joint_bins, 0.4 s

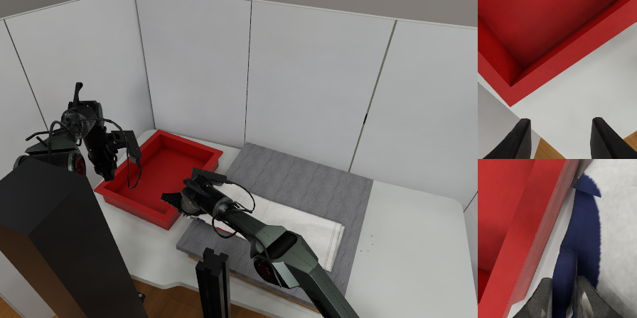R joints 64 152 -140 -13 54 58, 308 243 90, 34 37 -86, 25 -92 -30, 13. L joints 30 89 -67 3 64 72, 274 462 205, 10 11 -99, -71 -69 -15, 36. Camera -248 -110 899, 68 24 -69, 33 -94 0

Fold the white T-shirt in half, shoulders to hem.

121 63 220 133 92 127 0 128 128 128 128 128 128 93
